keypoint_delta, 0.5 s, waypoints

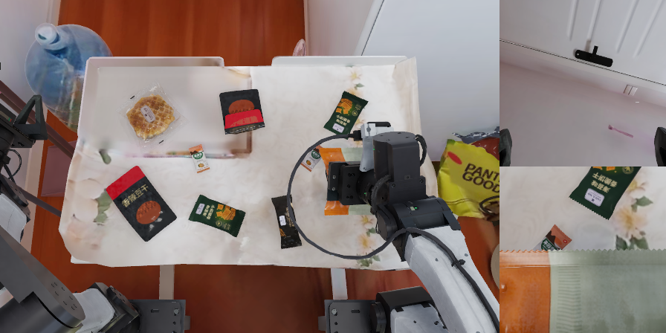R 175 791 259, -18 81 56, 98 16 9, 83. L -385 666 363, 14 12 98, -24 -96 15, 97. Camera 864, -1 95 32, 100 1 0

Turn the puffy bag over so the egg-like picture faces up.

R489470540461415533419494512 L507500505507494500508502498
